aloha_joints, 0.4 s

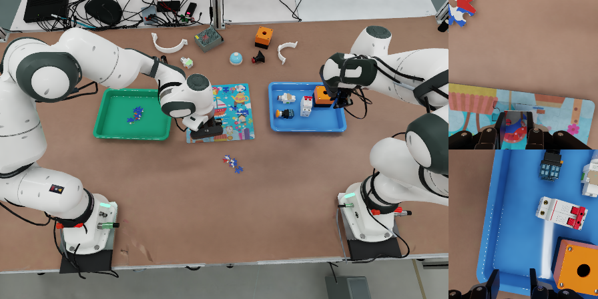R joints -36 -24 52 -157 30 137 -107, 371 -449 152, 0 0 -100, 99 14 0, 36. L joints -15 33 -38 -125 38 147 90, 319 75 32, 1 0 -100, -14 99 0, 26. Camera -233 9 1076, 41 0 -91, -4 -100 -1
[-0.267, 0.578, -0.665, -2.179, 0.665, 2.564, 1.575, 0.29, -0.637, -0.420, 0.909, -2.741, 0.518, 2.398, -1.870, 0.40]

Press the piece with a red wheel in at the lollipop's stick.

[-0.270, 0.626, -0.687, -2.123, 0.682, 2.525, 1.693, 0.17, -0.637, -0.420, 0.909, -2.741, 0.518, 2.398, -1.869, 0.40]
